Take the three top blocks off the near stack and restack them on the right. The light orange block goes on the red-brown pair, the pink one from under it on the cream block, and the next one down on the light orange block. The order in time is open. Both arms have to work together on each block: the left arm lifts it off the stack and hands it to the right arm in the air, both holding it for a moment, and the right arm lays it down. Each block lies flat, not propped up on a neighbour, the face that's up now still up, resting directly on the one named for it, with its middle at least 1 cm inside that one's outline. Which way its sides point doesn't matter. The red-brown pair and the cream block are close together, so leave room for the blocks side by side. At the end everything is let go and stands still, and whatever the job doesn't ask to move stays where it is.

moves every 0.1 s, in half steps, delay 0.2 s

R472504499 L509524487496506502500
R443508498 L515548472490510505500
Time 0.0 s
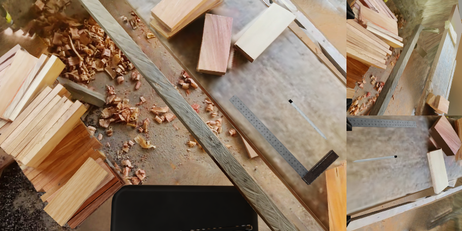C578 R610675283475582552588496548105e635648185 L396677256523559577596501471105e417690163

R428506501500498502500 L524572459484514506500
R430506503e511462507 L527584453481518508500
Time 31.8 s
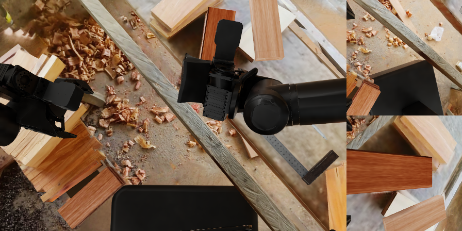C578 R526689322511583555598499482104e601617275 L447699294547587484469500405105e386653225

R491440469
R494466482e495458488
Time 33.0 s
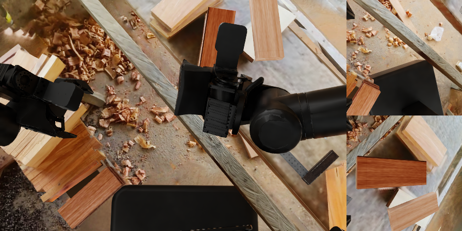C578 R524677315510582556599499483104e601608272 L447699294547587484469500405105e386653225

hold
hold
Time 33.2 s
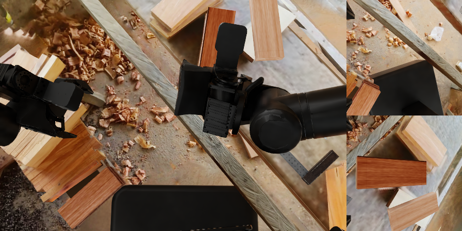C578 R524677315510582556599499483104e601608272 L447699294547587484469500405105e386653225

hold
hold
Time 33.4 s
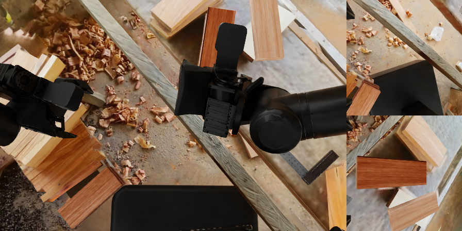C578 R524677315510582556599499483104e601608272 L447699294547587484469500405105e386653225

hold
hold
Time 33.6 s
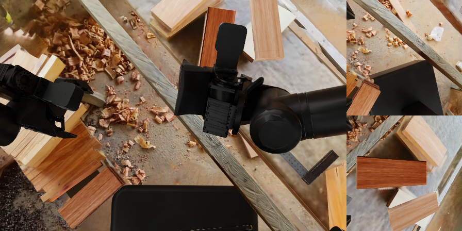C578 R524677315510582556599499483104e601608272 L447699294547587484469500405105e386653225

done
